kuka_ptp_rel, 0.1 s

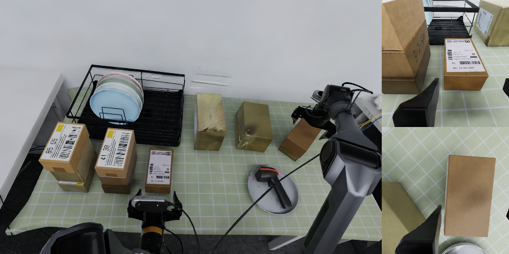R joints -27 129 -111 -7 61 22, 447 -559 142, 20 -21 -96, -73 -68 0, 99. L joints -75 124 -44 -76 -64 12, 264 4 72, 91 -12 -40, -14 -99 -2, 99. Camera 0 4 765, 60 -16 -79, -12 -99 11

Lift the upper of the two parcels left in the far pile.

R: PTP_REL {A1 -0.01, A2 -0.04, A3 0.05, A4 -0.02, A5 -0.06, A6 0.01}
R: GRIP(99.6)
L: GRIP(99.8)
